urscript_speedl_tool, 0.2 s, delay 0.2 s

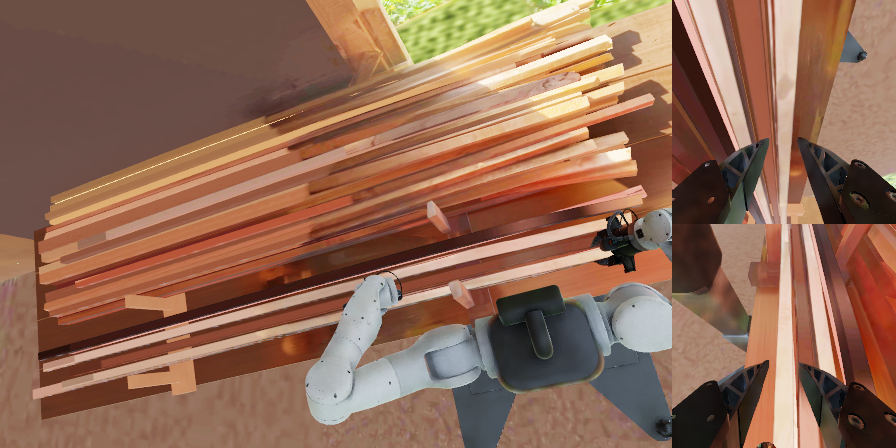R 173 1561 220, -55 83 -12, -21 0 98, 36. L -470 1562 92, -34 94 -7, 22 0 -98, 36. Camera 1708, -34 92 21, 94 35 0

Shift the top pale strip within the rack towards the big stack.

speedl(in_tool([-0.059, 0.007, 0.083, 0.00, 0.00, 0.00]), a=5) # right
rq_move(118) # right
speedl(in_tool([0.031, -0.005, 0.096, 0.02, -0.01, 0.00]), a=5) # left
rq_move(115) # left
